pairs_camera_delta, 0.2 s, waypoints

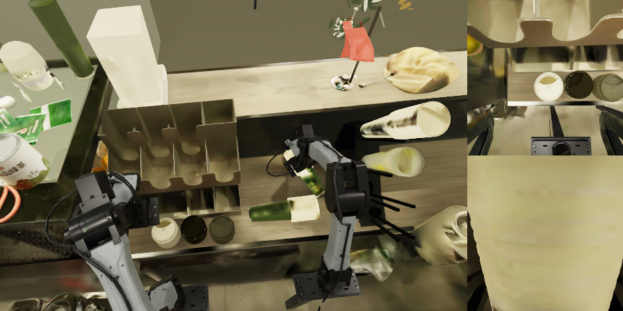R 287 46 1083, 8 33 94, 88 -47 9, 98. L -259 149 681, -4 10 99, 100 -8 5, 98. Camera 962, -2 -57 -82

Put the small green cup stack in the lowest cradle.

R: position x=+4 y=+1 z=+0 rotation rx=-0.1 ry=+0.1 rz=-0.3 grip=+1 | L: position x=+0 y=+0 z=+0
